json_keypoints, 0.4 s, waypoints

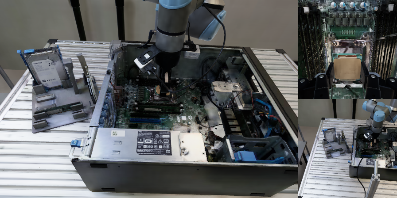R 311 -37 53, 0 0 -100, -100 4 0, 45. Camera 763 -112 477, -69 5 -72, 2 100 5
{"arm": {"points": [311.2, -37.3, 173.3, 343.8, -38.4, 53.3, 279.1, -36.2, 53.2]}}

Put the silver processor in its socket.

{"arm": {"points": [311.3, -38.3, 167.4, 338.6, -39.1, 47.5, 284.4, -37.2, 47.4]}}
